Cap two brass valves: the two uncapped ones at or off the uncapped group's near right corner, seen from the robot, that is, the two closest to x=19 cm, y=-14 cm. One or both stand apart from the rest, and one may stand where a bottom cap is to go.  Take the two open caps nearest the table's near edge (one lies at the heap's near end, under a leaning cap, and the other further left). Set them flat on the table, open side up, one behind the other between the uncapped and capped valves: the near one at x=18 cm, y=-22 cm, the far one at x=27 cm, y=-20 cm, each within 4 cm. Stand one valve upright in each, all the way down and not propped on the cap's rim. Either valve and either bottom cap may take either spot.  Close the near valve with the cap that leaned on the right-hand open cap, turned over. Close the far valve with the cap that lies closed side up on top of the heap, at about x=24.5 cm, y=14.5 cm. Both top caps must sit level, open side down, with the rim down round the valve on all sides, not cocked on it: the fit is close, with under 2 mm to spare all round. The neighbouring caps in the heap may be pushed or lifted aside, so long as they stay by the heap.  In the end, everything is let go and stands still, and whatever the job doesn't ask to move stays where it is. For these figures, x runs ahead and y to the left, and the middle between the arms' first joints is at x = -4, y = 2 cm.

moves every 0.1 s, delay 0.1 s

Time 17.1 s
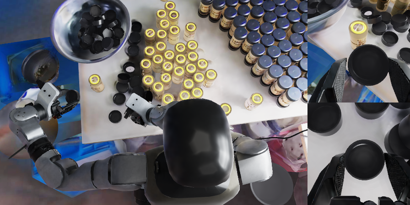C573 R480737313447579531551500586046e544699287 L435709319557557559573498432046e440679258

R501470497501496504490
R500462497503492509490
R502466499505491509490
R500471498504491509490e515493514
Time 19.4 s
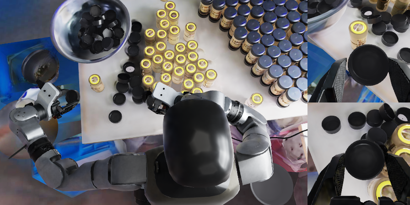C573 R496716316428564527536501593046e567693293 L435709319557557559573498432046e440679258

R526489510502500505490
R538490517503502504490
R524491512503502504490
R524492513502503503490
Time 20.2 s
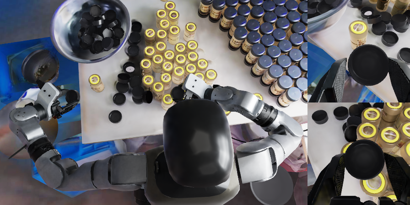C573 R515711322424558530539503592046e586685284 L435709319557557559573498432046e440679258

R533496518500512499490
R540498519499514497490
R538496519497516497490
R538497519496520496490
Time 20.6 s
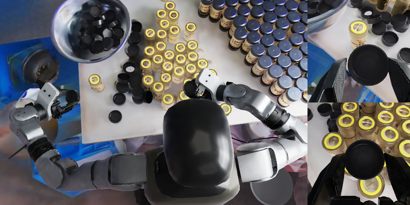C573 R525711326429559538549503587046e590682280 L435709319557557559573498432046e440679258

R540499519495523495490
R540500517494523494490
R540500517494523494490
R540500516493523494490
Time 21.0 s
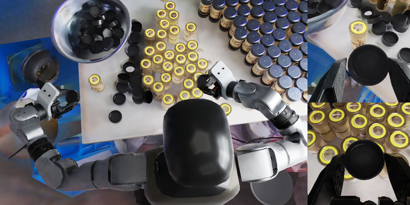C573 R536710332442565550568505573046e592681278 L435709319557557559573498432046e440679258

R540500515493524494490
R540500515493524494490
R540499515494523494490
R540499514493523494490
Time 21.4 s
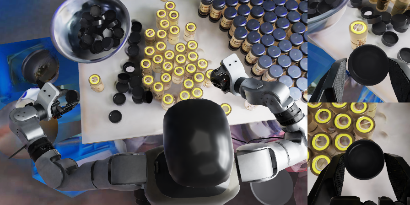C573 R548710337461572557585505552046e592680279 L435709319557557559573498432046e440679258

R540506513493523494490
R540512512493523494490
R529526507496515496490
R517535503498508498490
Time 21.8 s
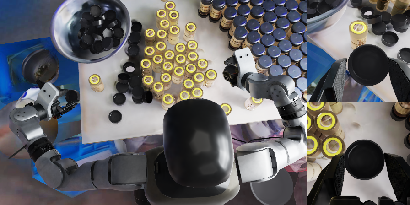C573 R559713341479578559595503530046e592680280 L435709319557557559573498432046e440679258

R512539502500504497490
R510526503501503497490
R509523503501502497490
R508522503
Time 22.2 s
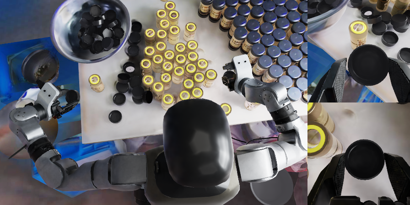C573 R560724340482579558597503526046e590685278 L435709319557557559573498432046e440679258

R508523503
R508519503
R508516503
R508512502
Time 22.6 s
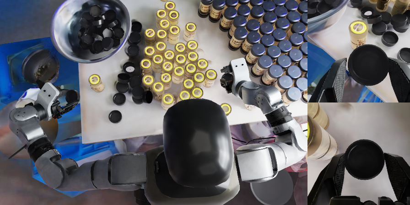C573 R560731341482579559597503526046e588687277 L435709319557557559573498432046e440679258

R508510501
R508509501
R507509500
R507508500
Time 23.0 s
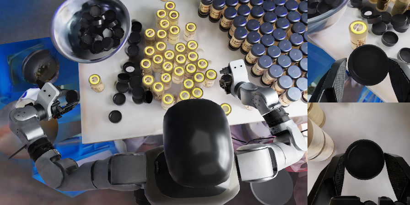C573 R561734342482579559597503526046e588688277 L435709319557557559573498432046e440679258

R507508500
R507508501
R508506501
R507503500
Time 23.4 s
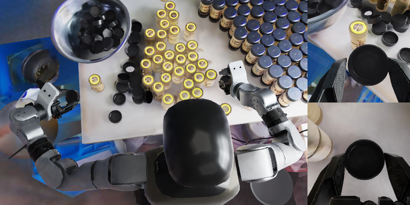C573 R561736342483579559597503525046e587689277 L435709319557557559573498432046e440679258

R507501501
R507501500
R507501500
R507500500
R506500500
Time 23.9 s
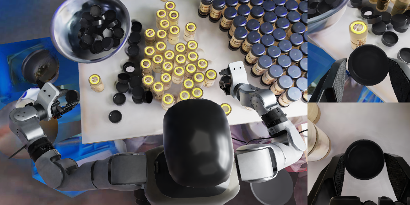C573 R561737342483579559597502525046e587689277 L435709319557557559573498432046e440679258

R505500500
R504500500
hold
hold
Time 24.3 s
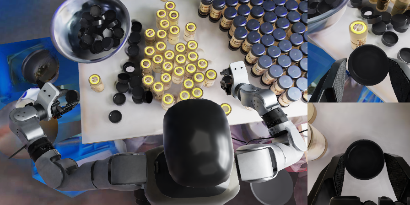C573 R562737342484579559597501525046e587689277 L435709319557557559573498432046e440679258

hold
hold
R500500500500500500514
R499500500500500500512
R500500500500500500508
